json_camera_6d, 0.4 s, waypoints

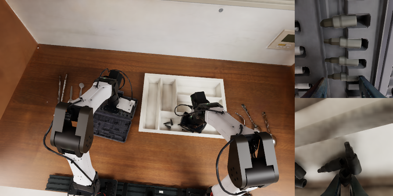R 185 146 845, -24 41 88, 89 46 3, 11. L -161 55 872, -2 42 90, -25 87 -42, 36. Camera 845, 2 -43 -90
{"right": {"position": [0.185, 0.146, 0.845], "rotation": [0.391, -0.786, 0.479, 0.888, 0.460, 0.030], "gripper": 0.011}, "left": {"position": [-0.161, 0.055, 0.872], "rotation": [0.969, 0.232, -0.085, -0.247, 0.875, -0.417], "gripper": 0.036}}

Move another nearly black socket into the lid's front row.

{"right": {"position": [0.185, 0.146, 0.844], "rotation": [0.391, -0.785, 0.480, 0.888, 0.460, 0.029], "gripper": 0.005}, "left": {"position": [-0.161, 0.053, 0.871], "rotation": [0.969, 0.233, -0.085, -0.247, 0.878, -0.410], "gripper": 0.036}}
